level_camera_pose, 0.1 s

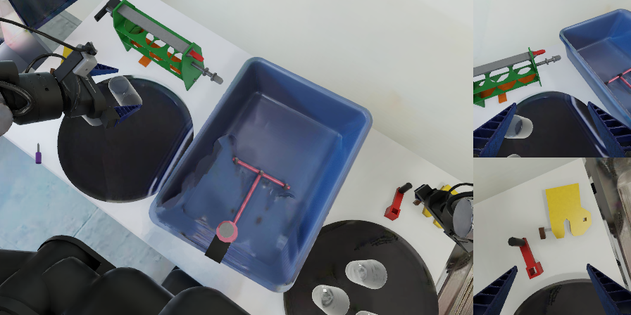R 478 830 93, 21 95 22, 59 5 -81, 100. L -246 681 355, 67 59 45, 56 1 -83, 103. Camera 935, 0 96 27, 100 0 0
R619708273521595522559505419100 L439670339567559545556501417103

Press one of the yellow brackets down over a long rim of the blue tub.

R629713272530591529565503424100
